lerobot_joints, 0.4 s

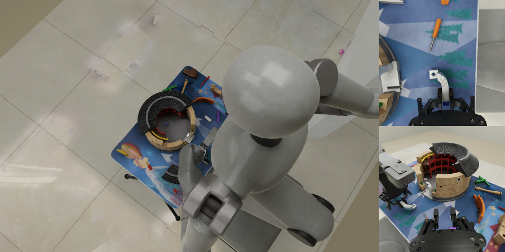R joints -51 29 -7 -88 8 -40 22, 162 -173 144, 70 64 -33, 69 -73 4, 23. L joints 6 22 54 -93 39 42 -47, 157 21 23, 0 -27 -96, -100 -5 1, 12. Camera 14 285 1431, 19 -23 -95, -78 -63 0
{"right_j1.pos": -51.5, "right_j2.pos": 29.0, "right_j3.pos": -7.3, "right_j4.pos": -88.0, "right_j5.pos": 7.7, "right_j6.pos": -40.3, "right_j7.pos": 21.5, "right_grip.pos": 33, "left_j1.pos": 6.1, "left_j2.pos": 22.0, "left_j3.pos": 54.4, "left_j4.pos": -93.4, "left_j5.pos": 39.3, "left_j6.pos": 41.6, "left_j7.pos": -47.2, "left_grip.pos": 17}

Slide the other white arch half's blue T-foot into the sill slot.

{"right_j1.pos": -36.1, "right_j2.pos": 28.4, "right_j3.pos": -10.7, "right_j4.pos": -79.4, "right_j5.pos": -10.5, "right_j6.pos": -55.4, "right_j7.pos": 24.0, "right_grip.pos": 37, "left_j1.pos": 9.7, "left_j2.pos": 32.8, "left_j3.pos": 40.6, "left_j4.pos": -107.2, "left_j5.pos": 25.8, "left_j6.pos": 38.3, "left_j7.pos": -53.1, "left_grip.pos": 0}
